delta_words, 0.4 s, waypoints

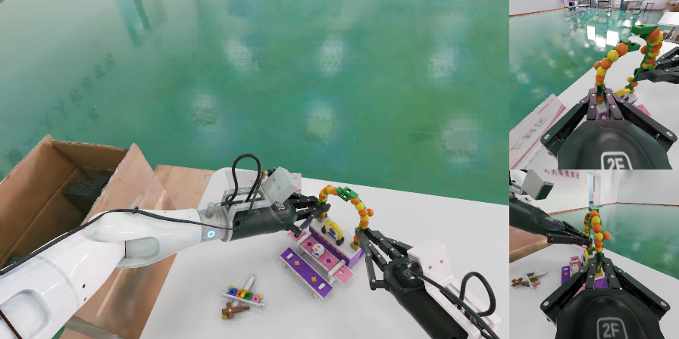R 150 562 288, -39 24 89, 92 2 40, 10. L 83 574 365, 83 42 37, 40 0 -92, 11. Camera 719, -9 76 64, 99 12 0

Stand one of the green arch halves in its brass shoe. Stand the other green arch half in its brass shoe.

R down 3 tipaway 0 close 10 L right 0 tipaway 0 close 11
